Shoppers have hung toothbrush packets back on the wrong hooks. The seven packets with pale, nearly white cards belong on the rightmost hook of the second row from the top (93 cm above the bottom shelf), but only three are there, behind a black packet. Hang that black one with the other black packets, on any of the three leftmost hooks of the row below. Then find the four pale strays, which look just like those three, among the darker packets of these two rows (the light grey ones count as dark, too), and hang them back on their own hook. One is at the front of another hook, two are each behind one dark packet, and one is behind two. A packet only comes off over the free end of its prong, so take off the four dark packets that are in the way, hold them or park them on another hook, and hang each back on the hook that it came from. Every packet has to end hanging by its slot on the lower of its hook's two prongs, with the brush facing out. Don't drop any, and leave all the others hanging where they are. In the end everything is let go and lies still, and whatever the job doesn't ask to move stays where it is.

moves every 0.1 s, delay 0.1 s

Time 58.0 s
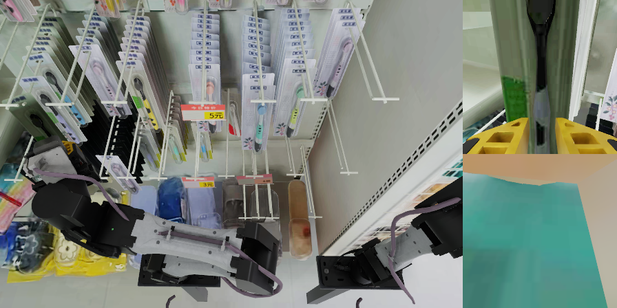C560 R647648359502556583600502496094 L409639337453501588588501547017

L495501506500495499490
L495501506500494498490
L496501506501494498490
L496501506501495497490
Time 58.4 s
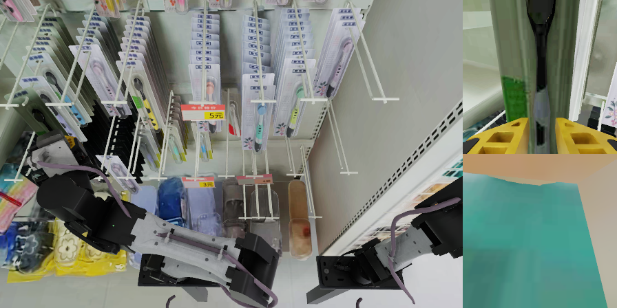C560 R647648359502556583600502496094 L409639341451501587587501549017

L496501505501495496490
L499501505501497496490
L501500504502498496490
L502499505502499497490
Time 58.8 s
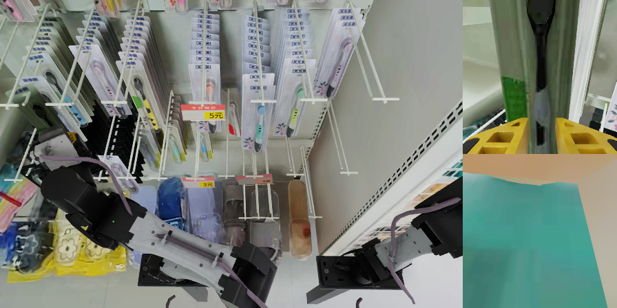C560 R647648359502556583600502496094 L409640343449502586586500551017

L504499506502500497490
L503499504502500497490
L501499501502500497490
hold
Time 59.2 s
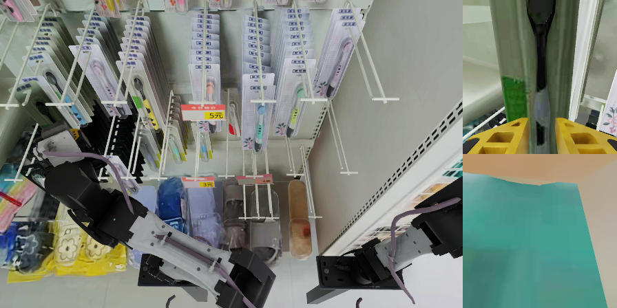C560 R647648359502556583600502496094 L410640344449502586586498551017

hold
hold
L501500500501500498514
L501500500501500499514
